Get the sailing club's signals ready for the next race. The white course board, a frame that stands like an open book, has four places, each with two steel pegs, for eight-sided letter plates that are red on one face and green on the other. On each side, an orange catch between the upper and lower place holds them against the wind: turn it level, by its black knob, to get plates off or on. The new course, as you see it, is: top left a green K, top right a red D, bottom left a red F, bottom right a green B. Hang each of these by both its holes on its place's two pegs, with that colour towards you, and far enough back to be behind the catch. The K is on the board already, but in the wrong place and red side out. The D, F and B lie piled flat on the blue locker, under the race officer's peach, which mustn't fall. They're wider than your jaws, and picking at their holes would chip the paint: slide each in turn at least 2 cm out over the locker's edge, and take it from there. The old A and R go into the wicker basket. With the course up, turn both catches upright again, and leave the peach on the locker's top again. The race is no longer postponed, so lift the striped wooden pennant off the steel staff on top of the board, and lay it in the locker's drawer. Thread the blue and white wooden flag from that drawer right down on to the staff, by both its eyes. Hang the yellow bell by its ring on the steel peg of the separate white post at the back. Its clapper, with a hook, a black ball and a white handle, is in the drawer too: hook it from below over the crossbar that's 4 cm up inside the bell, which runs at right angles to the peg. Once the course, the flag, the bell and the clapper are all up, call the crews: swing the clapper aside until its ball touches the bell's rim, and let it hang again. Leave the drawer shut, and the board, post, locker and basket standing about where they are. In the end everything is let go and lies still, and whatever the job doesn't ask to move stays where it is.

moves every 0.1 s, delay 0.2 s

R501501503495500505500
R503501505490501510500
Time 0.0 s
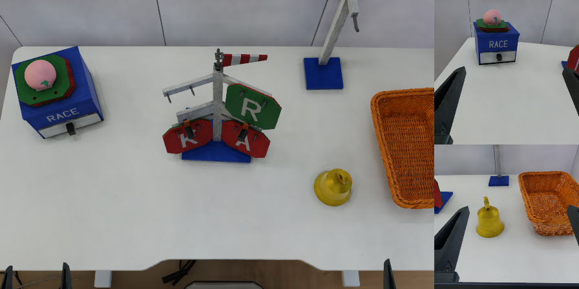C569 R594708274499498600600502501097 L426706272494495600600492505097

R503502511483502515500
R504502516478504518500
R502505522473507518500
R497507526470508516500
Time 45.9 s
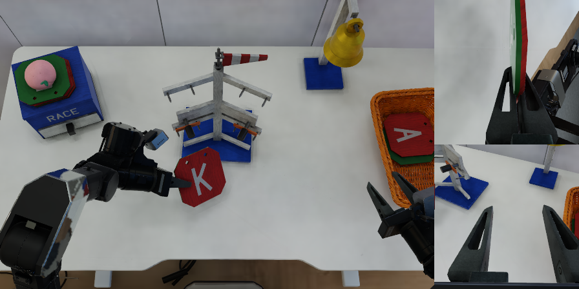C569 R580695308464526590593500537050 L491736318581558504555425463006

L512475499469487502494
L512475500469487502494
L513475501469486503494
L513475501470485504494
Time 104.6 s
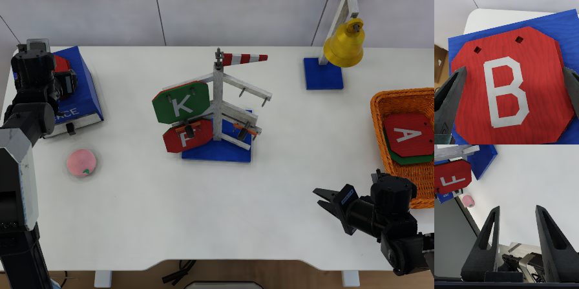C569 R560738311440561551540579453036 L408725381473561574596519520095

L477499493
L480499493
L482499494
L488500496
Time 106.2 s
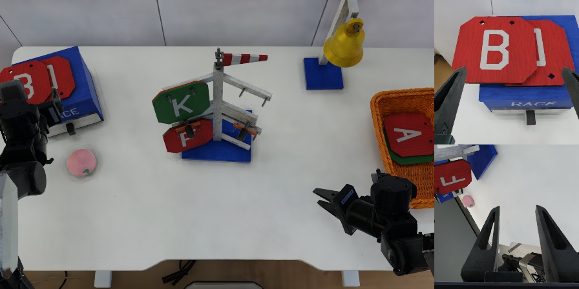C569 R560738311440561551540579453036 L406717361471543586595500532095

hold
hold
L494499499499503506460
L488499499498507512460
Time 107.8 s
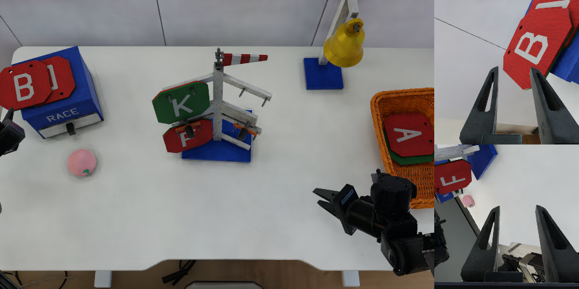C569 R560738311440561551540579453036 L392716356514520597548584476032

L484527498510507525500
L484526501509503522500
L492520511506502514500
L498515520503501508500
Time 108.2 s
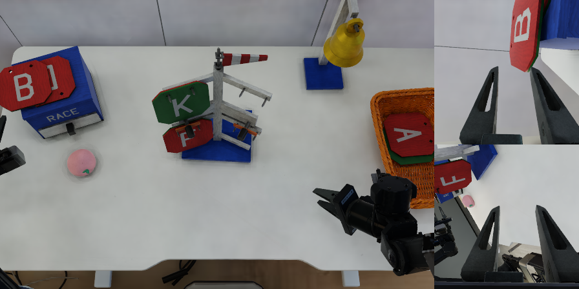C569 R560738311440561551540579453036 L386723355523512597509599486032

L503507526502500504500
L508504528
L508503525
L506504521
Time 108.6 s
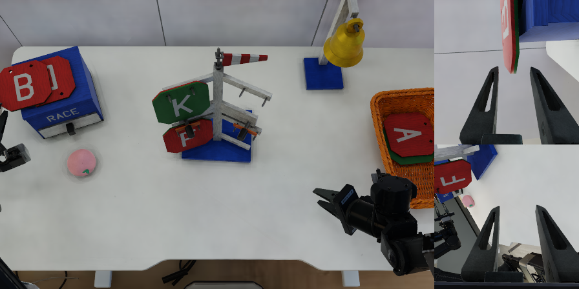C569 R560738311440561551540579453036 L385728362522510597498599490032

L503502512
L501501505
hold
hold
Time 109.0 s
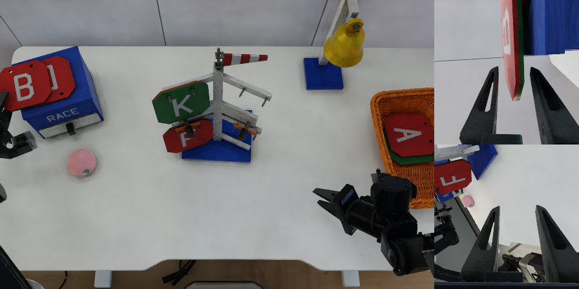C569 R560738311440561551540579453036 L387729368522510597498600490032

hold
hold
L500500500500500500467
L500497500500500500467
L500495500500500500480
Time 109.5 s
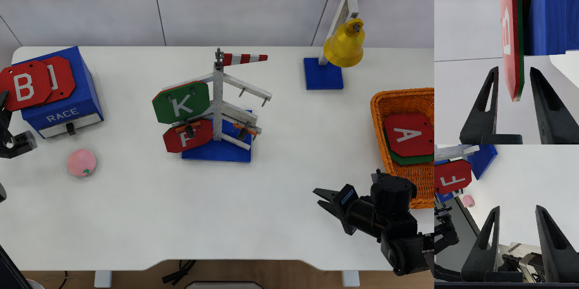C569 R560738311440561551540579453036 L387729368522510597498599490026

L500496500499500500492
L500502499498500499494
L500501499498500499494
L500502499498500500494
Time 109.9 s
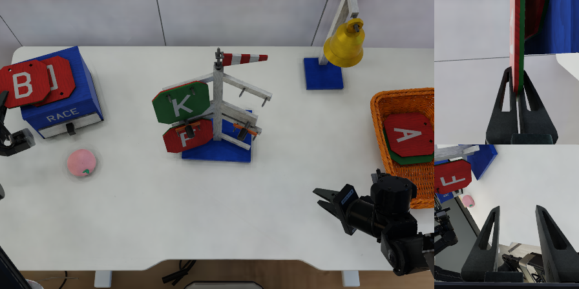C569 R560738311440561551540579453036 L387726369522508597497600492006

L501502499
L501502499
L500502499
L500502499
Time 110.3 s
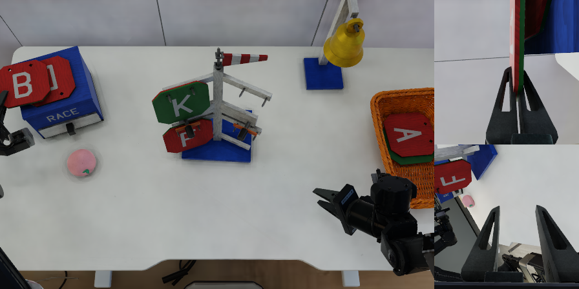C569 R560738311440561551540579453036 L387726369522510597497600491006

L501502499
L501502500
L500502499
L500502499
L500502500
L501502500
L500502500
hold
R500500500500500500510 L500491500
R500500500500500500510 L501480500
R500500500500500500506 L514471505498498492494
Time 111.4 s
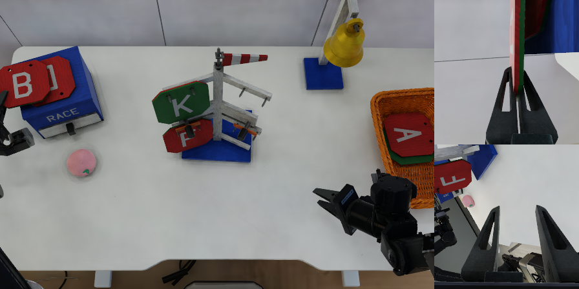C569 R560738311440561551540579453038 L387726369522510597497599490006

L527464511498497486494
L549458513499497479494
L560456512498497474494
L566456507499499473494
